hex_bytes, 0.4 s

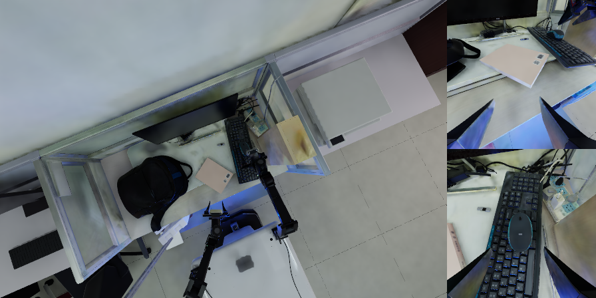R 166 1190 70, -32 72 62, 92 9 38, 88. L -48 1239 -241, -1 40 92, 100 -1 2, 79. Camera 1339, 0 100 9, 100 0 0

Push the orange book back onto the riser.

7FE80580480080080000080987B9247DA7EC8161CB
